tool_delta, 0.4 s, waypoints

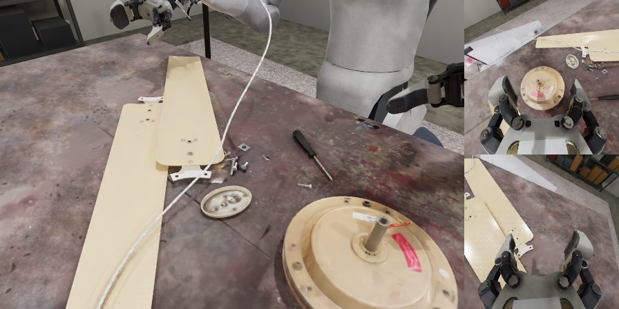R -232 210 677, -57 37 -73, -82 -29 49, 101. L 186 163 225, -86 43 -26, -23 12 96, 109. Camera 384, 0 65 76, 100 0 0

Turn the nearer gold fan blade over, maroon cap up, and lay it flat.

R492454491498493481486 L480535496489510511490
